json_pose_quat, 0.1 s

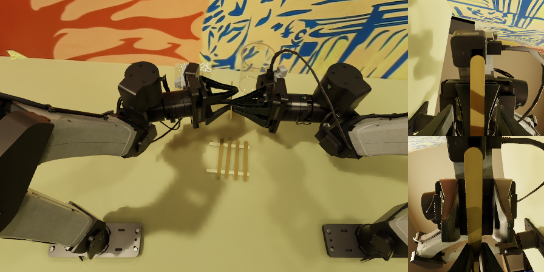R 251 1 183, 8 100 -3, -21 -1 -98, 8. L 275 12 176, 21 -98 -6, 21 -1 98, 34. Camera -13 70 587, 43 0 -90, 0 -100 1
{"right": {"position": [0.251, 0.001, 0.183], "rotation": [0.695, -0.710, 0.101, 0.045], "gripper": 0.008}, "left": {"position": [0.275, 0.012, 0.176], "rotation": [0.687, 0.711, 0.153, 0.003], "gripper": 0.034}}

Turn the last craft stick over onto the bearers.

{"right": {"rotation": [0.695, -0.711, 0.101, 0.045], "gripper": 0.004}, "left": {"gripper": 0.004}}
